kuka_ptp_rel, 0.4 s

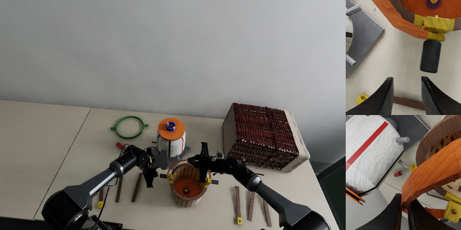R joints 32 82 -50 47 27 76, 285 -44 210, 39 65 -65, -87 3 -49, 5. L joints -33 82 -56 -11 53 56, 239 112 169, 17 -28 -95, -98 -15 -13, 30. Camera -111 36 962, 66 2 -75, 6 -100 3

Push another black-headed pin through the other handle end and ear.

R: PTP_REL {A1 7.28, A2 -6.35, A3 7.95, A4 8.84, A5 -15.30, A6 -13.15}
R: GRIP(0.0)
L: PTP_REL {A1 11.59, A2 6.69, A3 0.29, A4 2.83, A5 -1.11, A6 -19.84}
L: GRIP(30.4)
